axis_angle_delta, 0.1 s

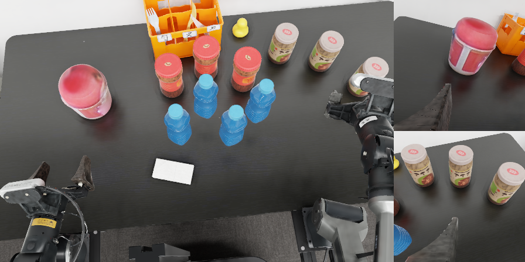R 236 -375 196, 72 -24 -66, -31 -95 1, 93. L 175 276 142, 94 -14 -32, -5 -96 28, 100. Camera -46 -5 895, 34 -2 -94, -11 -99 -1

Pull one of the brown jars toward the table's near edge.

right position: 4.9 -5.6 -1.3; rotation: 0.34 0.79 -0.51 12.9; gripper: 9.1
